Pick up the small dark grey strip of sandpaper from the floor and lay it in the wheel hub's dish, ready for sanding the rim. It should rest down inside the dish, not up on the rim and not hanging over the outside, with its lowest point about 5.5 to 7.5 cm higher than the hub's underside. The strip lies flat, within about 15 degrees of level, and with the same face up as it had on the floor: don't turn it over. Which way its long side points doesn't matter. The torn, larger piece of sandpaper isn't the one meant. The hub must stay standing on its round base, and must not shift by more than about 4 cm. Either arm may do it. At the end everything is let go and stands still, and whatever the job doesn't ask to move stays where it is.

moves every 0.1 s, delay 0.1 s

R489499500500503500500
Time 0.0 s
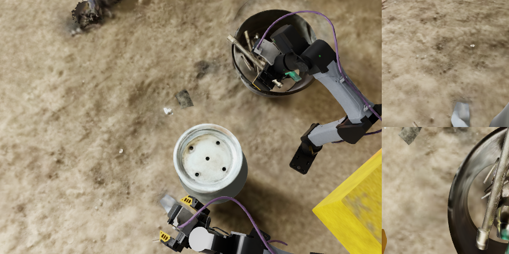C573 R557787389460589523553502585093 L481781276431555547556499583093

R478498499500507500500
R459508498500513500494
R446516500502519501494
R441528502503524503492
R441538506504527504495
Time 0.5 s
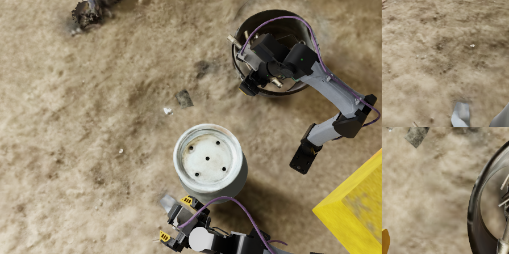C573 R544792385465591523557502582087 L481781276431555547556499583093

R444547508503528504495
R444548508504527505500
R445550507505526506500
R446551505505525506500
R448553505505523506500
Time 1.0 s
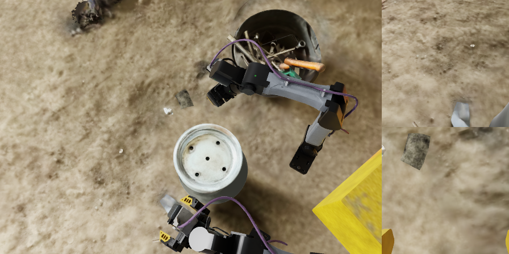C573 R524813383474591531576499565081 L481781276431555547556499583093

R449554506505522506500
R453555508505521505500
R456556509505519505500
R461547512505516506500
R464535515505513507500
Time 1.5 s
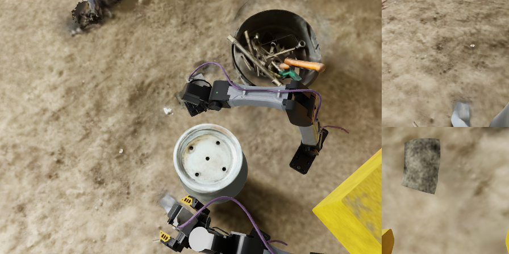C573 R507840383484591537588496547081 L481781276431555547556499583093

R471520516506509508500
R477512515505507507500
R485504512505505505500
R490500510504504504500
R493498508504503503500
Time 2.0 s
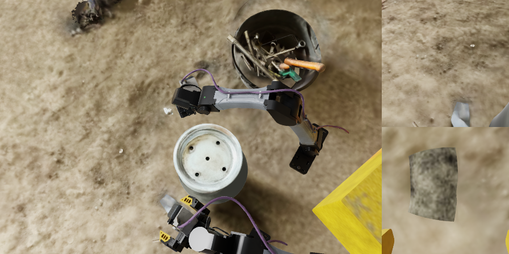C573 R500850385483590540591499541081 L481781276431555547556499583093

R494498507504503502500
R496498506503503501500
R497498507503503501500
R497499506503503501500
R498500503
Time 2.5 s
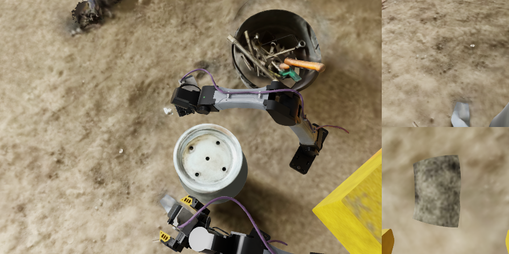C573 R499849386481589542592501540081 L481781276431555547556499583093

R499501502
hold
hold
hold
hold
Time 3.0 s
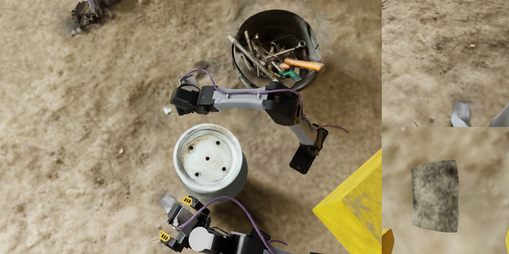C573 R499849387482588544592500538081 L481781276431555547556499583093

R493507506
R486515512
R484521515
R488524517
R494522515
R494518513
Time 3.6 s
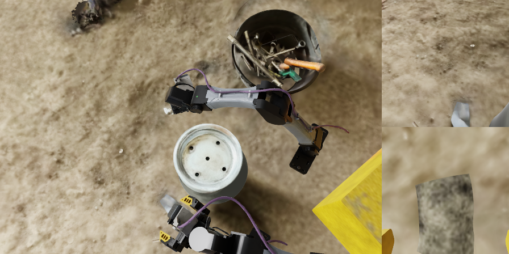C573 R494855390482588544593500536081 L481781276431555547556499583093

R495512508499497500500
R495508505499497500500
R497504503499496500500
R498503501499496499500
R499503501499497499494
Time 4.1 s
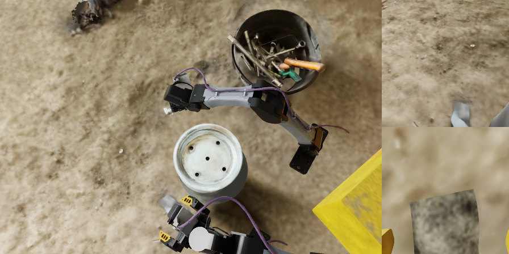C573 R492860394482587545593500536081 L481781276431556547556499583093

R500503500498497499494
R500503500498497499487
R501503500498497499487
R500503500498498499487
R500503499499498499487
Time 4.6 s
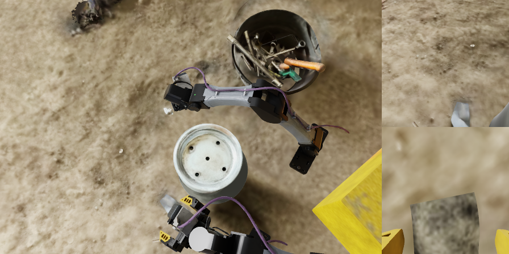C573 R492860395482588545593500537063 L481781276431556547556499583093

R500502498499499499487
R500501498499499500487
R500500498499500500487
R500500498499500500487
R500500499499500500494
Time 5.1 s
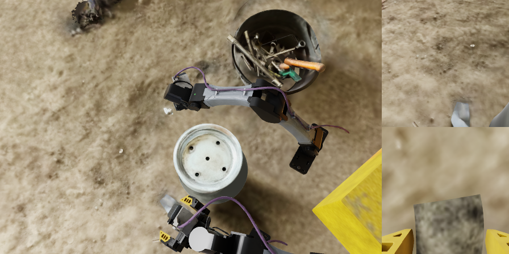C573 R492860395482588544592500538050 L481781276431556547556499583093

R500500499500500500494
R501500499500500500494
R501500499500500500504
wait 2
R501491499
R502482499
R504472497500498500500
R506463496
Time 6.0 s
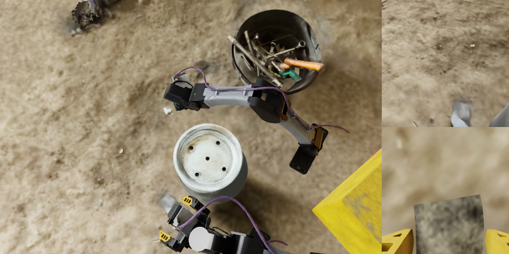C573 R492860394482588544592500538050 L481781276431556547556499583093

R510451495502495501500
R512438494503494503500
R518420491504490505500
R526413487504488504500
R533412484504486502500
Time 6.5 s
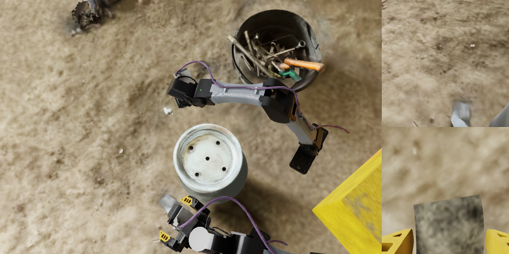C573 R495845393477588543590502544050 L481781276431556547556499583093

R535414483504485501500
R539419482504484499500
R540422481503484498500
R539421479503483498500
R536416476504482500500
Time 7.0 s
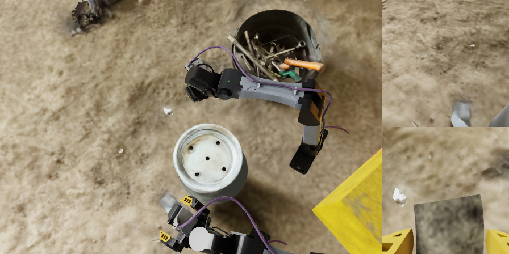C573 R505814388466585541580503560050 L481781276431556547556499583093

R535415469504479501500
R535417462504477501500
R530425448503472501500
R526433437503468500500
R521447427502465500500
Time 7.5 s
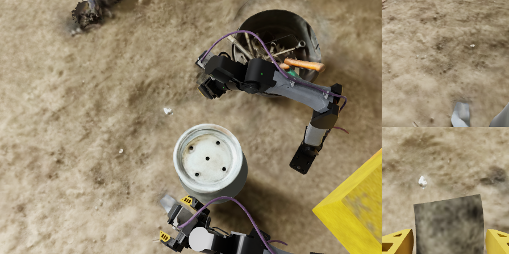C573 R512784377452581534562503579050 L481781276431556547556499583093

R517456422502464500500
R510469418502463499500
R505477417502463500500
R497490420501465499500
R491503423501467497500
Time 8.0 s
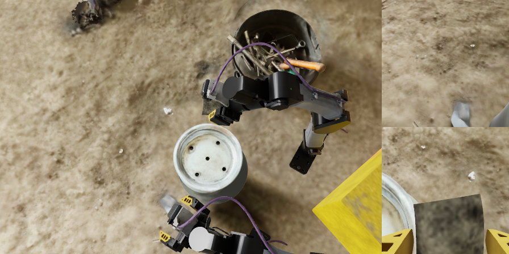C573 R513767347438578510519502598050 L481781276431556547556499583093

R490510434501471496500
R491512442501474496500
R496519455501480494500
R497525462502483492500
R500528475502488492500
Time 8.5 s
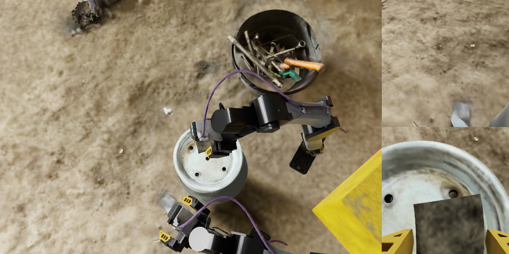C573 R508772325443581492488501599050 L481781276431556547556499583093

R502530485502492491500
R502526492501496493500
R500515493500497497500
R499510494
R499507494499498501500
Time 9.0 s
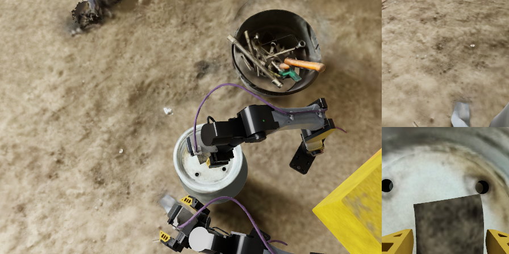C573 R509784320456589490479501598050 L481781276431556547556499583093

R500501494499498503500
R500496494499498503500
R500496495499498503500
R501496494499498503500
R500496494499498503500
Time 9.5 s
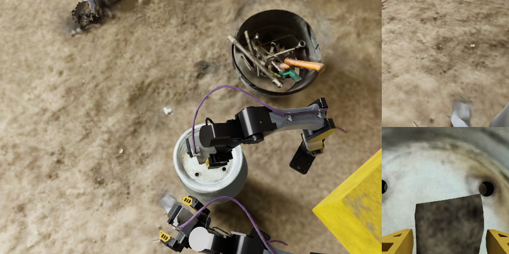C573 R509786320456589490479501598050 L481781276431556547556499583093

R501496495499498503500
R501496495499498502500
R501497495
R501497496
R501497497
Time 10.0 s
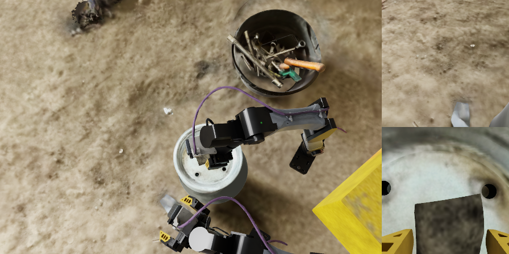C573 R508786319455589489478501597050 L481781276431556547556499583093

R502497499
R502497501
R502497502
R502498502
R502498502
R501498502
R501498502
R501498502
R501498502
R501498502
R501498502500501500514
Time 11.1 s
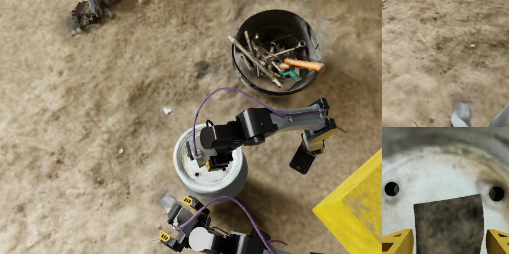C573 R508786318455588488477501597050 L481781276431556547556499583093

R501499502500501500514
R501499502500501500510
hold
hold
hold
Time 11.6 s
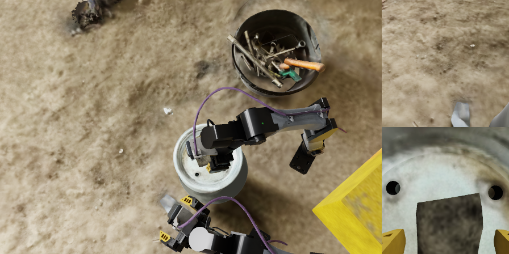C573 R508785318455588488477501597063 L481781276431556547556499583093

R501486501500500503500
R502472501499500506500
R509457503498500511500
R515455504498501511500
R518469505499500507500
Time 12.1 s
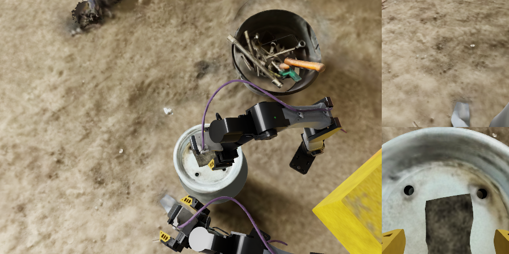C573 R510775318446583486476501597063 L481781276431556547556499583093

R517474505499501506500
R511486504499501504500
R504495502
hold
R495506500
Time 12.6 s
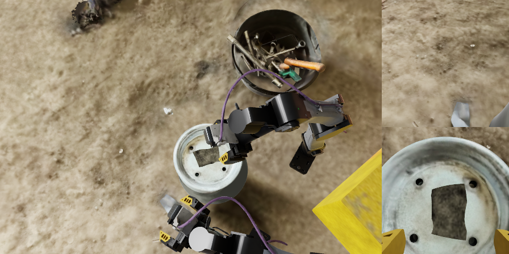C573 R516765320439578484476501597063 L481781276431556547556499583093

R494507500
R493506500
R494504499
R494501499
R494501499
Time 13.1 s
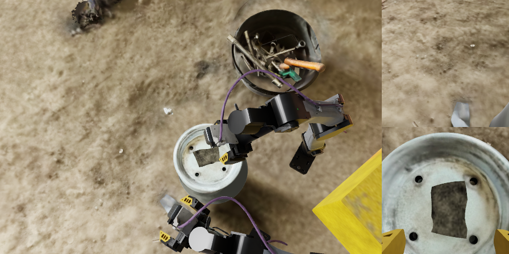C573 R516766320440579484477502597063 L481781276431556547556499583093

R494502499
R495502499
R496503499
R497503500
R498504500
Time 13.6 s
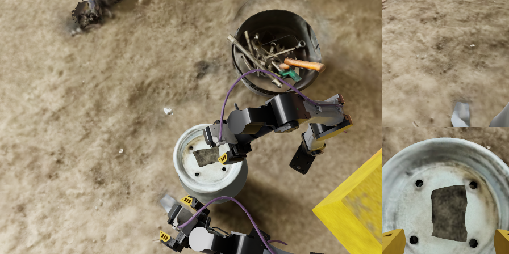C573 R515766320439578484477502597063 L481781276431556547556499583093

R498503500
R499503500
R499502500
hold
hold
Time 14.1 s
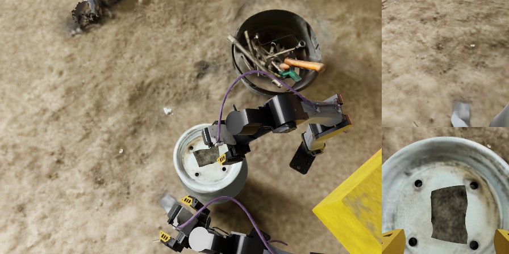C573 R515767319440578484477502597063 L481781276431556547556499583093

hold
hold
hold
hold
hold
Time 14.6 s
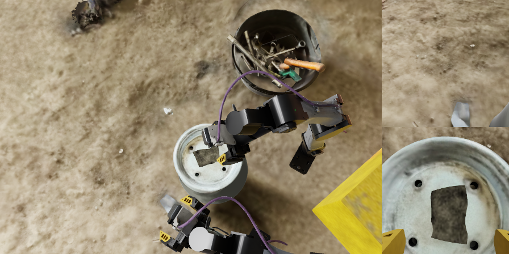C573 R515767319440578484477502597063 L481781276431556547556499583093

hold
hold
hold
hold
hold
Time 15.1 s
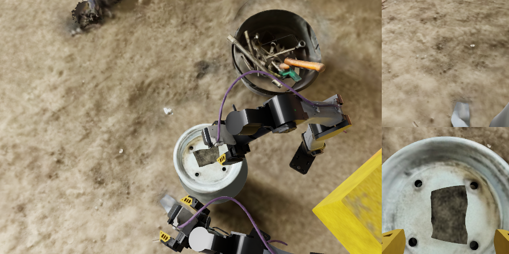C573 R515767319440578484477502597063 L481781276431556547556499583093

done
